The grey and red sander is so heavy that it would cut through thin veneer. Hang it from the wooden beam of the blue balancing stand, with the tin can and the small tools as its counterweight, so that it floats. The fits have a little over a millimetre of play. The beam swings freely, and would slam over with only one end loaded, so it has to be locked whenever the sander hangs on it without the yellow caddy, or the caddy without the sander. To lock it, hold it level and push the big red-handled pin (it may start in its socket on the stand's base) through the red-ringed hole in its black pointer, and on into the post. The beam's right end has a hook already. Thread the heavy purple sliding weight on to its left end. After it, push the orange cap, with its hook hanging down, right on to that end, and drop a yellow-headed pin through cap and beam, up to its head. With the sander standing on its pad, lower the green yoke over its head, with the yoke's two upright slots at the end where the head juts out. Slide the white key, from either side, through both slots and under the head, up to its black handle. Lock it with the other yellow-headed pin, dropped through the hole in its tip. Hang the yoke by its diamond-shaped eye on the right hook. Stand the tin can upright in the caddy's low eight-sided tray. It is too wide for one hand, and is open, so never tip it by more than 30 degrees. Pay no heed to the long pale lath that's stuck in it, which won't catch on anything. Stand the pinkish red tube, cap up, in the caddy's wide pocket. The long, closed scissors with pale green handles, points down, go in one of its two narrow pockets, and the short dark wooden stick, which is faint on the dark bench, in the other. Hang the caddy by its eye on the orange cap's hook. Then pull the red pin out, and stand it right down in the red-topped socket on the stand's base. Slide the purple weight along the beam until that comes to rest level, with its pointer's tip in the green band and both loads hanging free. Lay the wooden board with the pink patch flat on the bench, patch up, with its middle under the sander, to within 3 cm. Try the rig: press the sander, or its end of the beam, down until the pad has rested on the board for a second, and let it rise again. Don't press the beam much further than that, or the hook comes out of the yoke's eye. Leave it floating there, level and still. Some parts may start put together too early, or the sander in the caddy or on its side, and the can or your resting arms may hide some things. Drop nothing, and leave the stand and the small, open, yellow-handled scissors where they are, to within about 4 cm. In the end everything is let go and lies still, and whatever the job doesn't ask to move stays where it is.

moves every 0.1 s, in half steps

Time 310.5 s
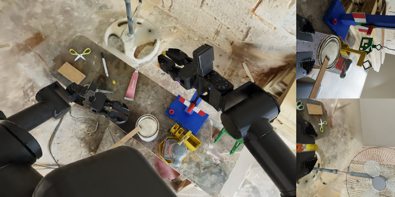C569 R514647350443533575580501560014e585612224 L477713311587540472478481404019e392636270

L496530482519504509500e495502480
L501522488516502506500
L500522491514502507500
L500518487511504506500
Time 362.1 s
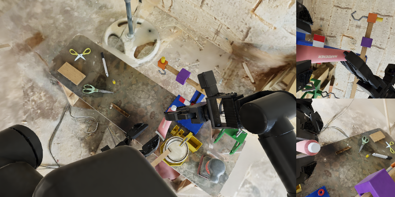C569 R520679305436573522573551546029e586612222 L506692292574506567566477429053e398640230

R532452478507496497490 L485522509484482503500
R541444479509498496490 L486522509481480502500
R533442476510496498490 L485524511481480502500
R536442474510496498490 L484524514481480502500e502500499
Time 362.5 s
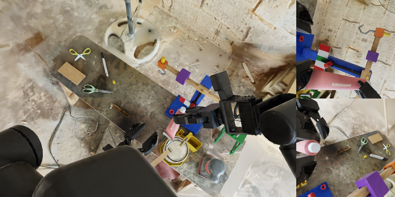C569 R528668300436573525573546550029e593607215 L503696296563516576577470444053e399640227

R539440475509496496490 L484524512481480502500e500502504
R525460484507498497490 L494514505489490501500
R525460484507498497490 L494514505489490501500
R533454476508496498490 L487520510484484503500
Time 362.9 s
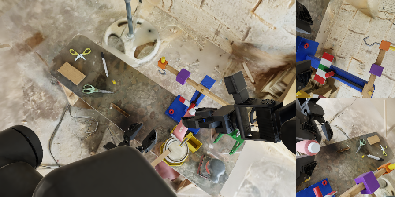C569 R533660296437573527573543553029e597603209 L501699297556523580581466453053e400640227

R544444475511496495490 L486522513481480502500
R528464485507498497490 L490516507487486501500e501506511
R534480478511496495490 L490516507487486501500e501506517
R551488467514496493490 L491518509486486502500
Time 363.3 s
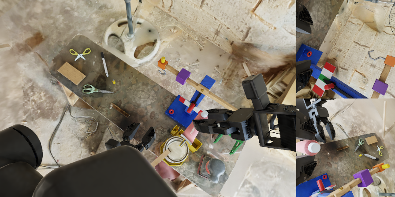C569 R540652292438573530572537558029e601598201 L498703300546532583587463467053e400641228

R563490460516496492490 L490520511483482501500
R534494473509496496490 L493514508489488501500
R530518475511494495490 L491514509489488501500e504508514
R538536473516492492490 L485522511484482503500e506510517
